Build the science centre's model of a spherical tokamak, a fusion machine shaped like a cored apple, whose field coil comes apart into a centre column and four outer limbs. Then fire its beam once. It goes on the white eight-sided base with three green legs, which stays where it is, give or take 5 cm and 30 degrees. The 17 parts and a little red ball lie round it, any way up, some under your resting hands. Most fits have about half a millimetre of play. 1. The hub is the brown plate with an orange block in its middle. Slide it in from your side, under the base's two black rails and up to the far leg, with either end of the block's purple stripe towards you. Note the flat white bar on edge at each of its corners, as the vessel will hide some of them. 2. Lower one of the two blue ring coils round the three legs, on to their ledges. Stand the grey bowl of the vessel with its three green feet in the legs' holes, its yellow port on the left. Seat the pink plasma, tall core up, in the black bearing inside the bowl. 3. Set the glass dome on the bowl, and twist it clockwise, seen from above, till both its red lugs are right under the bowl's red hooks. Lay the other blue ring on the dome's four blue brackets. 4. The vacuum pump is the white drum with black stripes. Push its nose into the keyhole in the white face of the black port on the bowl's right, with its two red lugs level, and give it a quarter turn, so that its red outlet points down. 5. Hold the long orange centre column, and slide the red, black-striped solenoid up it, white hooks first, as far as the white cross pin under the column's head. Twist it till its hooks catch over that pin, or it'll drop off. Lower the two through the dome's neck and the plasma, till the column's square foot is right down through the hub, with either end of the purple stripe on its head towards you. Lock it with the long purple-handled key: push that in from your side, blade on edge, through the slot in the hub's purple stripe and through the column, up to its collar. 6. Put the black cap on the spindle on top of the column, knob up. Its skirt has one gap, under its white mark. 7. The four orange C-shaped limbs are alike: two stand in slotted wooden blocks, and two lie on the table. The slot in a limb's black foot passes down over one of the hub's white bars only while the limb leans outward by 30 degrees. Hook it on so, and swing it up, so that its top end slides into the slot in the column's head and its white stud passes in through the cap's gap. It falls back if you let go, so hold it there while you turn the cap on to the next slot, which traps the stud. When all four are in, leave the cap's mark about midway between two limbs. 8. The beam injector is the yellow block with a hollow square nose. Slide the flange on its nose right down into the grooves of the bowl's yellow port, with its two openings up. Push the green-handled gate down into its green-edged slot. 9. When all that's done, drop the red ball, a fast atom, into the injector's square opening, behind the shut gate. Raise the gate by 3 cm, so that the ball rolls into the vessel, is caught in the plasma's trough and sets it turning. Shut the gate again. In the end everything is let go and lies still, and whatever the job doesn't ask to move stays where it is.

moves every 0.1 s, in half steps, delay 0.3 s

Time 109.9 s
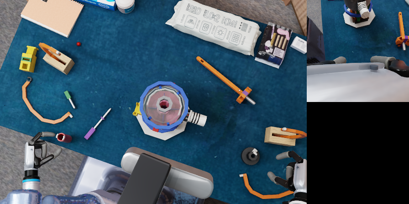C581 R597775247436568536552504585044e583689157 L414825267588500547453500588046e382765211

R499480485530488463500
R499482485524490466500
R499484485521492470500
R499486492516494480500
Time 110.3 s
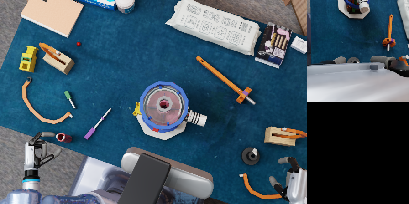C581 R597772244452575546541473587045e583699147 L414825267588500547453500588046e382765211

R501492496511496488500
R499494498506498494500
hold
hold
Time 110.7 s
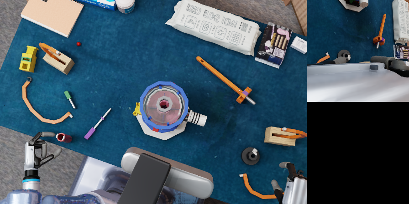C581 R597769241464576553530455584045e583707142 L414825267588500547453500588046e382765211

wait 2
L513500506
L523500511
L525498512
L520498510
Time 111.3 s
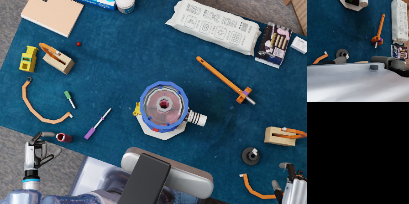C581 R597769241465576554528453584045e582709142 L414825267588501547453500588046e382765211

L513500506
L512502504
L512502504
L515500506
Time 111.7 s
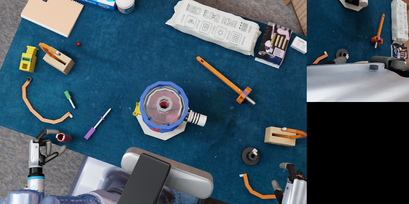C581 R597769241465576554528453584045e582709142 L418825270588500547453499588046e383767212

L513500506
L513502506
L507502502
hold
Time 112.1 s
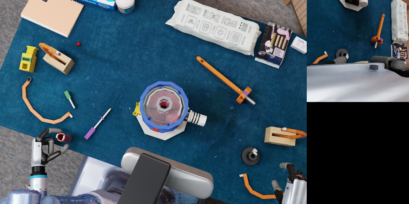C581 R597769241465576554529453584045e582709142 L421825271588500547453499588046e384767213

hold
hold
L502500499497500499460
L502500499499500498460
L500500500500500500477
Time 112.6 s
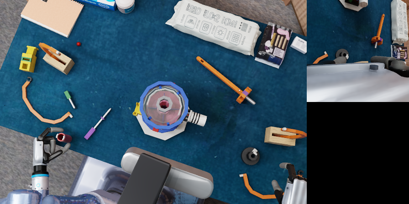C581 R597769241465576554529453584045e582709142 L422825271588500547453499588046e384768213

L500500500501500502476
L500500500500500500476
L500494500
L500488500
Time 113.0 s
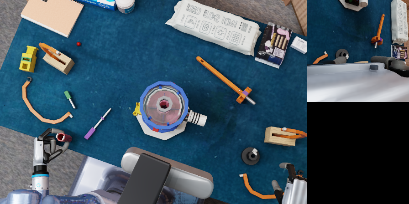C581 R597769241465576554529453584045e582709142 L422825271588500547453500588029e384767213

L506470506498504501490
L517456511496508501490
L545462533487520505490
L571476554480532509490
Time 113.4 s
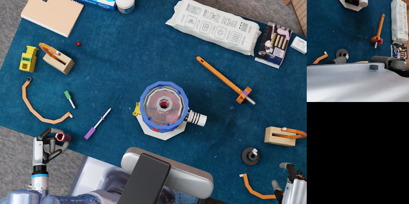C581 R597769241465576554529453584045e582709142 L422824272588501547453500588029e382766215

L583478565479538507490
L584476567479538507490
L584476567478538510490
L586474566480538509490
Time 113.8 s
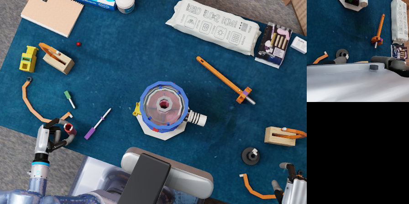C581 R597769241465576554529453584045e582709142 L430818280594513531468507594029e375757228

L588472565480538509490
L587474563480540509490
L589474563480542511490
L585478564481540513490
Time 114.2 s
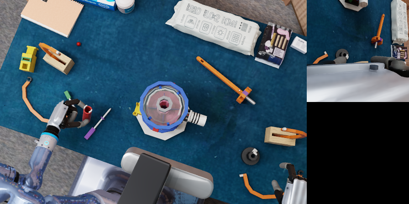C581 R597769241465576554529453584045e582709142 L447816295596526500494523597029e377738255

L574474555486534509490
L558476546490526508490
L532482527493514504490
L517482513
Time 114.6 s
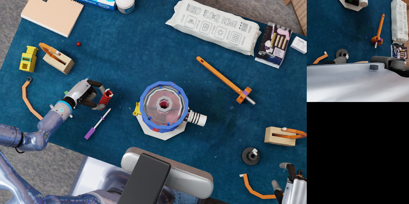C581 R597769241465576554529453584045e582709142 L461812306591531473515536592029e387720272

L503492503
hold
hold
hold
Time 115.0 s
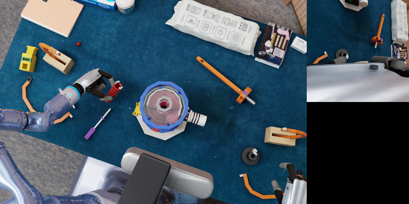C581 R597769241465576554529453584045e582709142 L467809311588532464521540589029e393712276

hold
R502502512499502503532
R501504523497504503532
R498510551494504506516
R500514574491508510505
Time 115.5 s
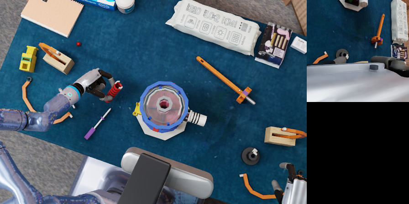C581 R597769241465576555529454584053e583709142 L467808311588532464522540589029e393712276

R498518594490510514500
R497520604491510516500
R497520609489512518500
R497520609489512518500
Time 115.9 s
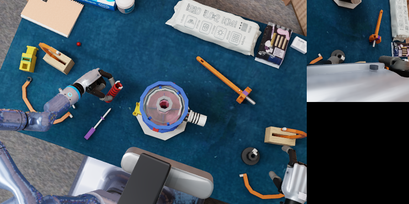C581 R598772255466578552536460584073e588713150 L467808311588532464522540589029e393712276

R497518609489512518500
R503520609488514515500
R501526608488514515500
R497532604488512515500
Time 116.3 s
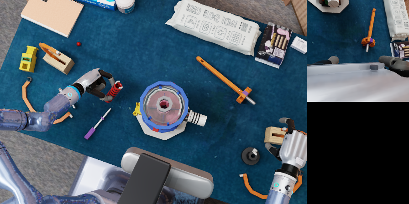C581 R598776275462579549546470584073e596718167 L467808311588532464522540589029e393712276

R495552592490512514500
R492570581490512514500
R487590555489510512500
R484596539491510510500
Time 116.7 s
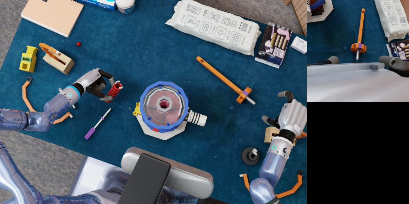C581 R599782296459579546556482581073e597721192 L467808311588532464522540589029e393712276

R484606522491508510500
R484604514494506506500
R486594509493506504500
R484584508495504504500
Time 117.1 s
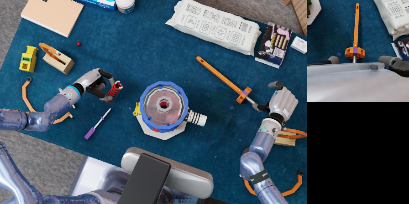C581 R597801307456579543564493577073e592733207 L467808311588532464522540589029e393712276

R490554508497502503500
R495536504
R500512506
R498504501
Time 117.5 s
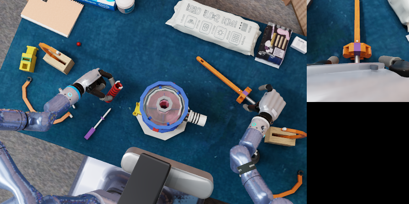C581 R594820308455578542567499574073e586744212 L467808311588532464522540589029e393712276

R499498503
hold
hold
hold
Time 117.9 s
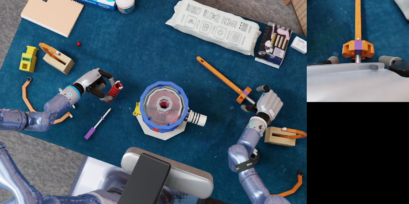C581 R594823309454579541567500574073e584747213 L467808311588532464522540589029e393712276

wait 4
R496510506500502500506
R491518511500502500506
R485520511501500502505
R489516510
R491512505
R493508504
R494510506
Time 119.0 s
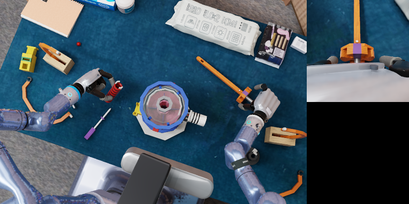C581 R592826311454578542568500573076e581749215 L467808311588532464522540589029e393712276

R492512507
R489512506
R493508504
R497504503
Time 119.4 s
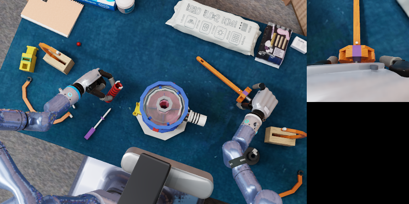C581 R591828312454578542568500573076e579751216 L467808311588532464522540589029e393712276

hold
hold
hold
R498500501500498500460
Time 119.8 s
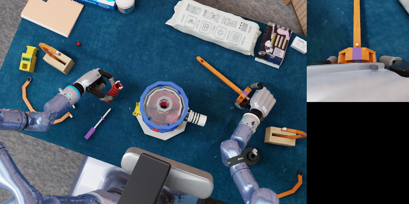C581 R590829313454578542568500573076e578752217 L467808311588532464522540589029e393712276

R500500500500498500460
R502500499500500500460
R502500499500500500460
R502500499500500500460
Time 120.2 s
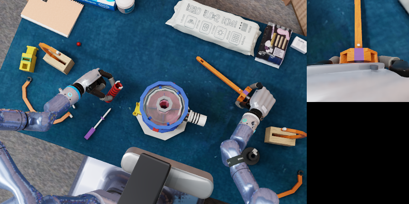C581 R589830313454578542567500574067e578752217 L467808311588532464522540589029e393712276

R502494499
R502486499
R494466502501498496490
R489448506502496493490
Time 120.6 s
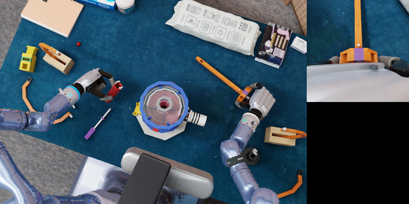C581 R589829313454578542567500574067e578752217 L467808311588532464522540589029e393712276

R466432518511486482490
R446422527517476469490
R431422532517472464490
R437420532519472464490
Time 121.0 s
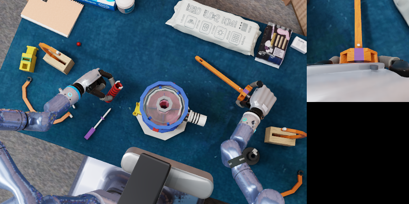C581 R588822313457580542565496576067e580748217 L467808311588532464522540589029e393712276

R437422532519472464490
R434422531517472463490
R429420528516470465490
R427418527516468467490
